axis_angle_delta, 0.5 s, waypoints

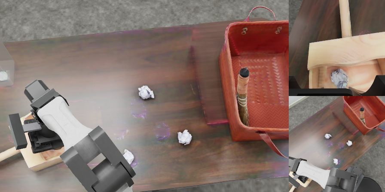R 311 131 51, -2 46 -89, 100 -2 -3, 50. Camera -55 8 1050, 36 -16 -92, -41 -91 0

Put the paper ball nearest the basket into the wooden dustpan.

position: -8.2 -20.1 2.8; rotation: -0.26 0.03 -0.96 22.1; gripper: 7.4
